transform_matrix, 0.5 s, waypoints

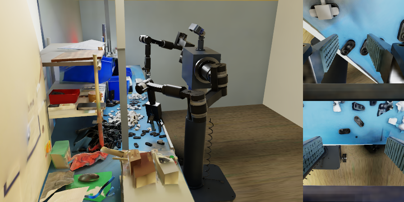R 324 -430 233, 2 1 -100, 1 -100 -1, 84. L 321 196 74, -15 -17 -97, 77 -63 -1, 43. Camera 521 1776 857, -10 -93 -34, -99 10 0
right matrix: 1.000 0.006 0.021 0.324 0.005 -1.000 0.009 -0.430 0.021 -0.009 -1.000 0.233; gripper: 0.084
left matrix: 0.615 0.774 -0.149 0.321 0.756 -0.633 -0.169 0.196 -0.225 -0.009 -0.974 0.074; gripper: 0.043

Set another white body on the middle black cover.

right matrix: 1.000 0.005 0.022 0.324 0.005 -1.000 0.009 -0.430 0.022 -0.009 -1.000 0.233
left matrix: 0.762 0.647 -0.003 0.357 0.647 -0.762 -0.006 0.054 -0.006 0.002 -1.000 0.063; gripper: 0.045
